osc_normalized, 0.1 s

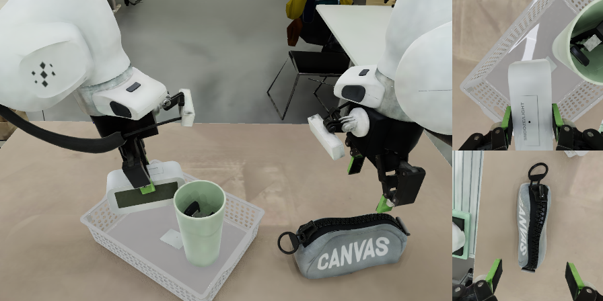R 319 -230 173, 0 0 -100, 98 21 0, 82. L 370 151 149, 4 -16 -99, -96 -26 1, 48. Camera -62 14 569, 77 -1 -63, -1 -100 2

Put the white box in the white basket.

[0.000, 0.000, 0.000, 0.000, 0.000, 0.000, -1.00, -0.001, -0.007, -0.003, -0.005, 0.003, 0.001, 0.82]
